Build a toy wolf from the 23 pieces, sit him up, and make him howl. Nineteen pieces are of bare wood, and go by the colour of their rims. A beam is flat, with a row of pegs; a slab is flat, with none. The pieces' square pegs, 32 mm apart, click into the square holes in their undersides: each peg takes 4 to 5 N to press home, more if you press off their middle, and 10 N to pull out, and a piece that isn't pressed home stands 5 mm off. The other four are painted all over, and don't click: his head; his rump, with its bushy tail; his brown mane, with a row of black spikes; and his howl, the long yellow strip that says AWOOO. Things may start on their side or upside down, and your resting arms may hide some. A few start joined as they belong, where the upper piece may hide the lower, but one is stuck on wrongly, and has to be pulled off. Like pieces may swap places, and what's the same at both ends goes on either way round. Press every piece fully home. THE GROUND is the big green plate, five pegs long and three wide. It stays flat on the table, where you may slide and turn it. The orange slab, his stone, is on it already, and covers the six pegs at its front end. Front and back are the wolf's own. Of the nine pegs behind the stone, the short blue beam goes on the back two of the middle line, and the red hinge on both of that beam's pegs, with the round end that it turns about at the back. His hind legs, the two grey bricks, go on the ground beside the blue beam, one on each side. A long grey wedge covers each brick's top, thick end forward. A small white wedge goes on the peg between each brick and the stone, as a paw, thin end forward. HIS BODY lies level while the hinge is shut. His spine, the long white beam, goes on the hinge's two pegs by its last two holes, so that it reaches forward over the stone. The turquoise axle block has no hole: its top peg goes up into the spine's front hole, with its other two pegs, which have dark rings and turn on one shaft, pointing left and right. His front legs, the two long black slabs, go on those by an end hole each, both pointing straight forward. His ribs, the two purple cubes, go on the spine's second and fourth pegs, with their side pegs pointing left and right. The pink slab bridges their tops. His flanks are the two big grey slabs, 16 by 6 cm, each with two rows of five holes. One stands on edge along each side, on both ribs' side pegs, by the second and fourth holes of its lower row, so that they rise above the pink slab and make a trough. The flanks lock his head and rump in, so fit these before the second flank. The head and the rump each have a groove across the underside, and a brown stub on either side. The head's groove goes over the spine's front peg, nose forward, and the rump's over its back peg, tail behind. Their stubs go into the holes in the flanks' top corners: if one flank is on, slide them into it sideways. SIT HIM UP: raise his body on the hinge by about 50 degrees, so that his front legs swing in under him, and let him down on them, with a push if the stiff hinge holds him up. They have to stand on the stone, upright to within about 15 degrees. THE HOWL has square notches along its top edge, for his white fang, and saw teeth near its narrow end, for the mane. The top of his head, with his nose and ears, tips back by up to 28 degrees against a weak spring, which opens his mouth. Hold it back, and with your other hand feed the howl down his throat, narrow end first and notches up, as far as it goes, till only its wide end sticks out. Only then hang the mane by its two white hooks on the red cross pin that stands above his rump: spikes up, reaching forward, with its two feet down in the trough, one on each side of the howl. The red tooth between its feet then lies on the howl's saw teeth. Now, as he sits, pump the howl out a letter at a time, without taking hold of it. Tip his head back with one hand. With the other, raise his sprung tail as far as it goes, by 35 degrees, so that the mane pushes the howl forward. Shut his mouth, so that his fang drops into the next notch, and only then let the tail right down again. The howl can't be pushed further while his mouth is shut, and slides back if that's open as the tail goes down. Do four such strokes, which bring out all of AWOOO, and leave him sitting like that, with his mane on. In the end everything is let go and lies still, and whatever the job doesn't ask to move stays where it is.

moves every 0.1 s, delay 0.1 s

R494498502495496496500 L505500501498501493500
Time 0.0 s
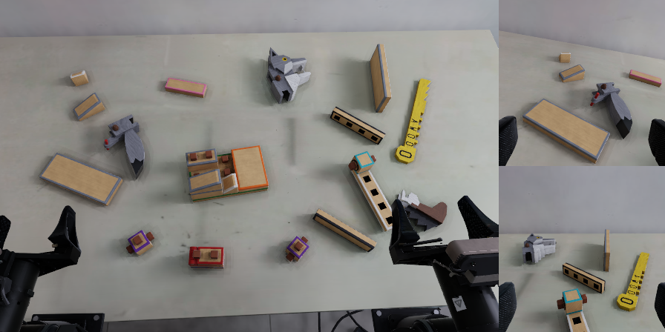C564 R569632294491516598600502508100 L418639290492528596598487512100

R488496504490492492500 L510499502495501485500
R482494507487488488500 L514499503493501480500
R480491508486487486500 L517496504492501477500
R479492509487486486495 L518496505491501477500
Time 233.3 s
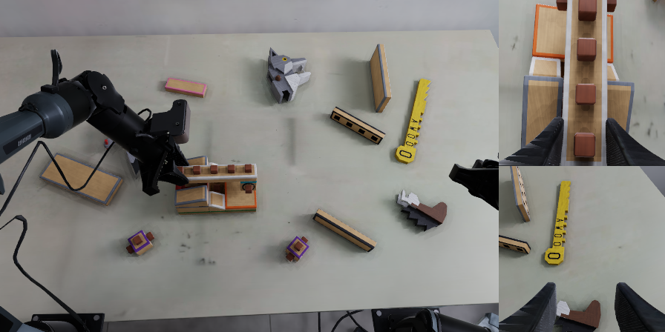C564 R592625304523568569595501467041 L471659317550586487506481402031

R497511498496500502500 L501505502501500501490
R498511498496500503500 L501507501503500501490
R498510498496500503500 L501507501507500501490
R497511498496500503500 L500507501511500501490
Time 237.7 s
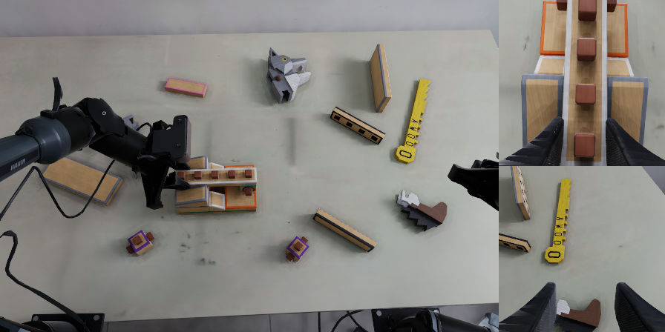C564 R592626305523569569595500468041 L471663317549587503506500400031

R498508497497501502500 L494520490496501504490
R498508498497501502500 L493522488495501505490
R499508498497501503500 L492524486494501505490
R499509497497500502500 L491525485493501505490
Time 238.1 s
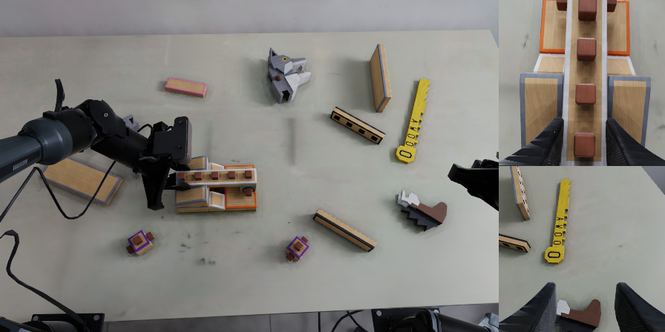C564 R592626305523569569594501467041 L471664317548588503506500400031

R498509497497500502500 L500500500500500500490
R498508498497500502500 L500500500
R498508498497500502500 L498503497
R498509498497500503500 L498502497
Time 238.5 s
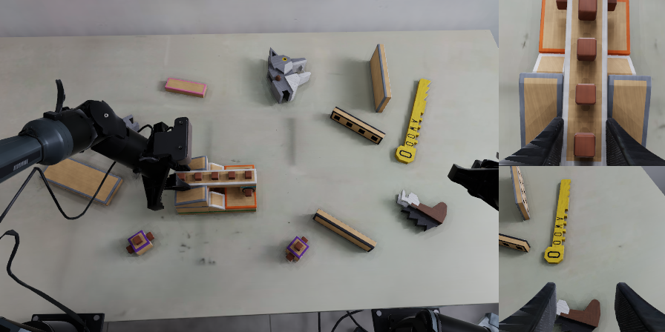C564 R592626304523569569595500468041 L471665317548588503506500400031

R498509498497500503500 L498503497
R498508498497500502500 L500498499
R498508498497501502500 L501494501
R498508498497501502500 L501494501
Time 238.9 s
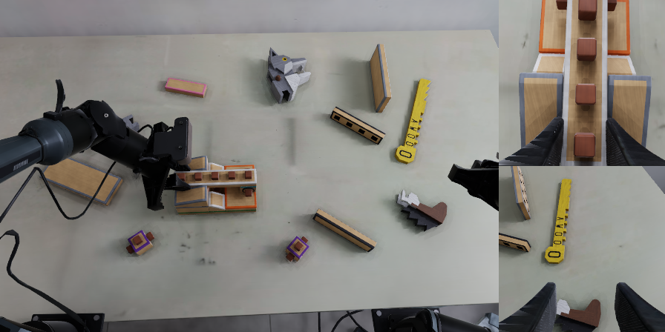C564 R592626304523569569595500468041 L471665317548588503506500400031

R498508498497501502500 L501495500
R498508498497500502500 L501496500
R498509498496500502500 L501496500
R498508498497500502500 L501496500
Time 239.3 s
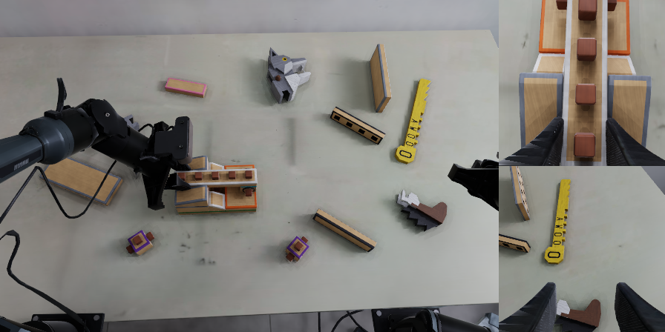C564 R592626304523569569594501467041 L471664317547588503506500400031

R498508497497500502500 L501496500
R498508497497500502500 L501496500
R498508498497500502500 L500496500
R498508498497500502500 L500497500
R498508498497500502500 L500497500
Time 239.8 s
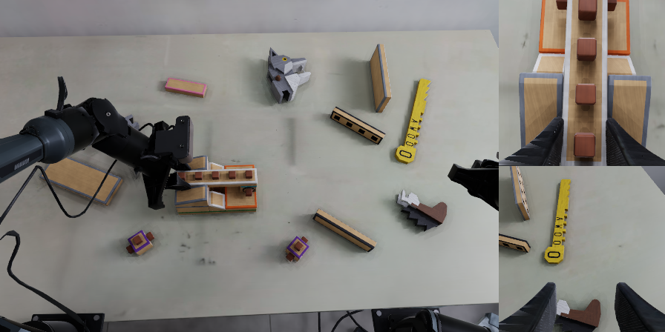C564 R592626304523569569595500467041 L471664317547588502506499400031

R498508498497500502500 L500497500
R498509498497500502500 L500497500
R498508498497500502500 L500497500
R498508498497500502500 L500497500
R498508498497500502500 L500498500
R498508498497500502500 L501498500
R498508498497500502500 L501498500
R498508498497500502500 L500498501
R498507498497500501500 L500498501
R499505498
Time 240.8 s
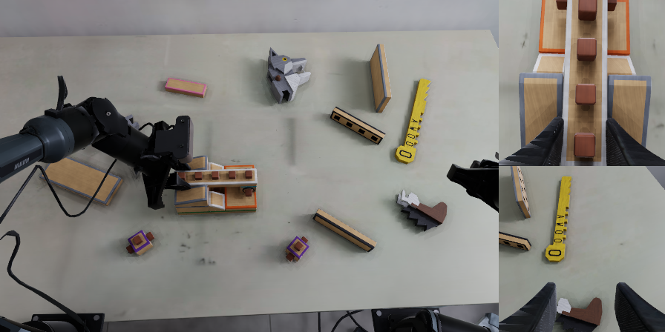C564 R592627304523570568595501467041 L471664317547588502506499400031

R500503498
R500502499
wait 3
L501499500500500500514
L501499500500500500509
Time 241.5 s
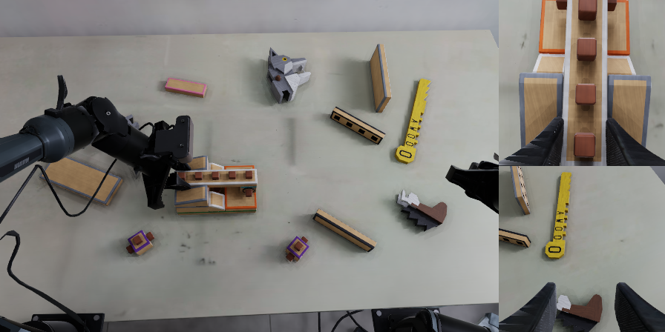C564 R592627304522571567594501467041 L471664316547588502505499400032

L501499500500500500506
hold
L499501502
L499502502
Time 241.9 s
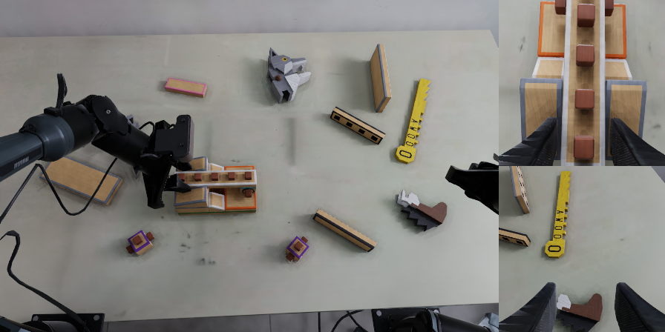C564 R592628304522571566594501467041 L471663316547588501505498400040

L494495502
L490489501501498500500
L487484501
L486483501
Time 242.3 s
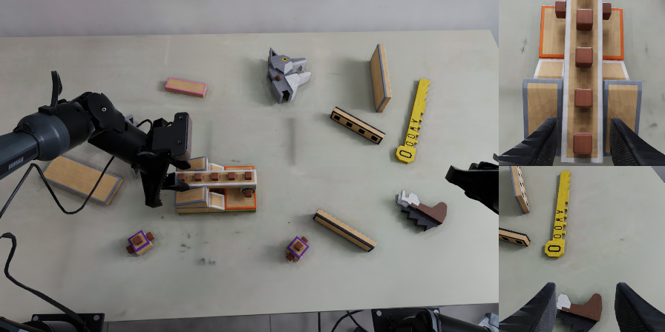C564 R592628304522571566594501467041 L471660316548588501505498400040

L489490501
L493497501
L495501501
L496502502
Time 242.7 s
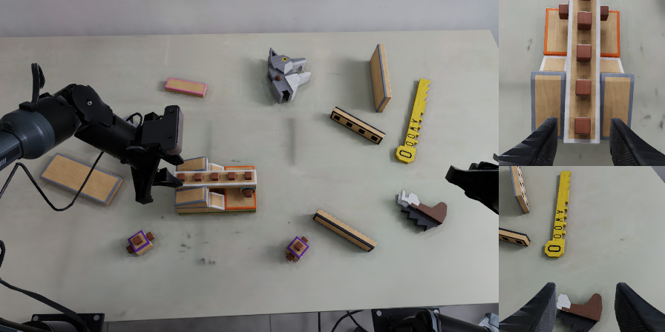C564 R592628304522571566594501467041 L468656316549587501505499400040

L496502502
L497502502
L497502502
L497502502
L497502502
L497503502
L497502502
L498502502
L498502502
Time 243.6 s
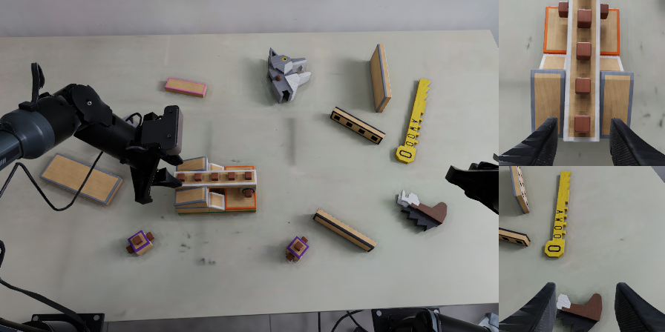C564 R592628304522571566594501467041 L468656316548588501505498400040

L498502502
L498502502
L498502502
L498502502
L499501502
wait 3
R492506502497493499500 L490491494499497502500
R483513505493487498500 L482480488498494504500
R484513505493487498500 L483482489498494503500
R481515505493486499500 L484493476495491505500
R478517505492483498500 L483504465493487507500
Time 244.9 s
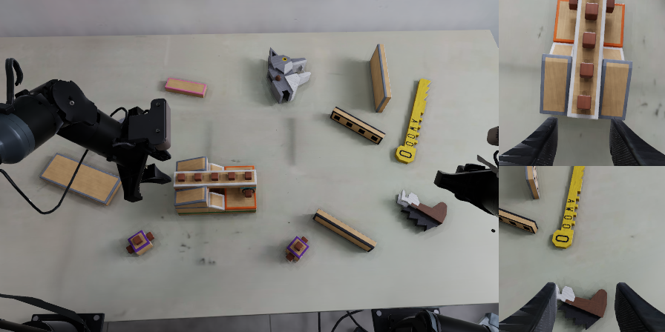C564 R588631305517575564597497478041 L463651315545589506512500401040

R474519504491480498500 L480510459493483509511
R473520503490479497500 L479512460494481509511
R481513501493486498500 L487509474497487506506
R481513500494486498500 L486510476498487506500
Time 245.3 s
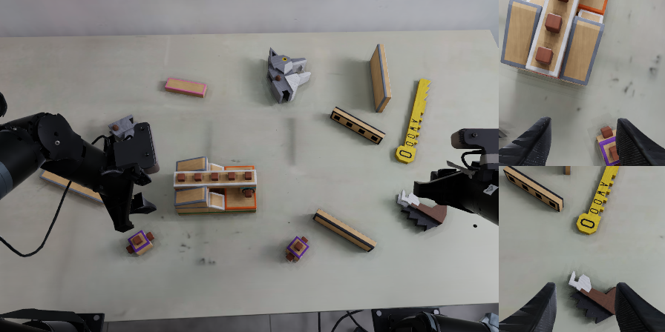C564 R581637306507581558600493499041 L456653302535593506531495405050

R479515500493484498500 L484512473499485506500
R483512500494487499500 L487511478499487505500
R481512498494486499500 L485514477500486505500
R478514497493484499500 L483517475501485506500
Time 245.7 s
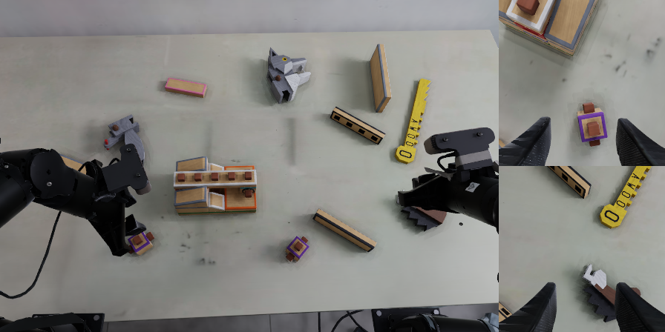C564 R576641306500585552598490515041 L451656294528596510545496411050

R482512498495486499500 L485515479501487505500
R482513497494486499500 L492524487501491503500
R480514496494485499500 L498533495501493502500
R481511496495486500500 L501532499502496501500
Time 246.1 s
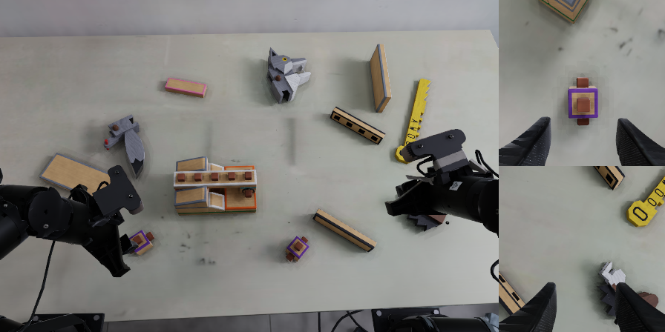C564 R570646306494589545594490532041 L447662288521597514557500418050

R479513494494484499500 L501522500501497501500
R476515492493481499500 L502511500
R474518490492479499500 L502505498
R473519488492478499500 L501504497
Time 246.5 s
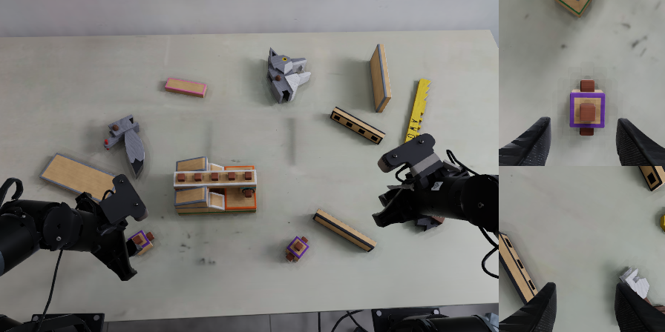C564 R563651304488592537586491550041 L447668289520596518560503420050

R473519487492478499500 L501505497
R473518486492478500500 L501505497
R474519485492478500500 L501505497
R475519484493479500500 L501505497
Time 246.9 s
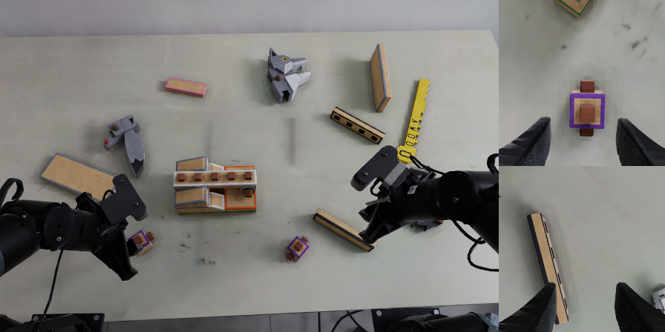C564 R554658299481596523568496573041 L447668289520596518560503420050

R482513488495485500500 L501505497
R487513494497491501500 L501503497
R491514499499495501500 L501502498
R492514501500497502500
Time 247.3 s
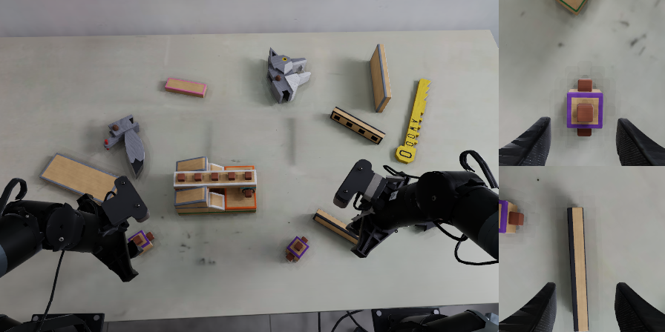C564 R550662296480597514558500582041 L447669288519597517560502420050

R493512503
R493510503501499501500
R494508503
R494508503501499501500
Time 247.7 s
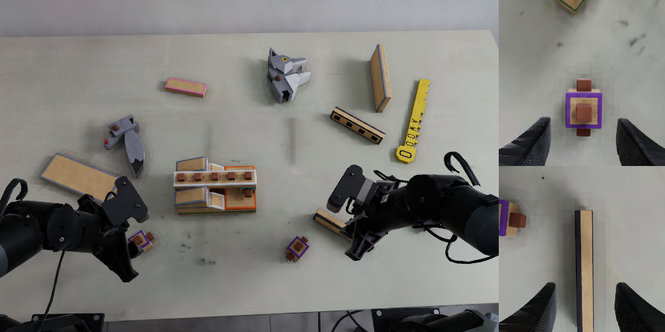C564 R548667296479597513555501583041 L447669288519597517560502420050

R495508502
R495508502501499502500
R496505502
R497502503
